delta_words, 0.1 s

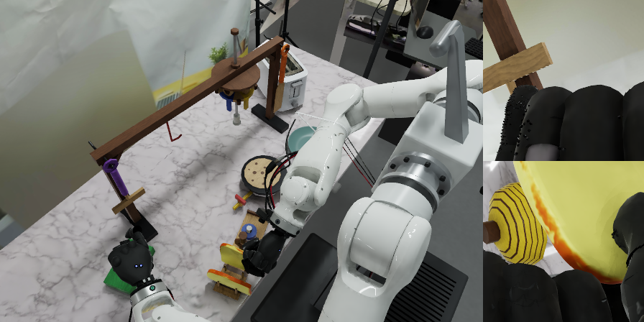R 12 910 335, -30 94 15, 41 -2 91, 7, tips 28 -145 201, 33 -144 183, 12 -122 113, 25 -126 115, 25 -115 98. L -280 853 346, -11 78 62, -65 -53 55, 48, tips -25 137 196, -14 191 200, -8 130 109, -4 126 98, 9 126 85. Camera 1052, 0 81 59, 100 0 0

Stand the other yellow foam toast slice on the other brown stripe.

R right 1 down 5 tipaway 0 close 7t500500500i500500500m500500500r500500500 L close 1t500499500i500500500m500500500
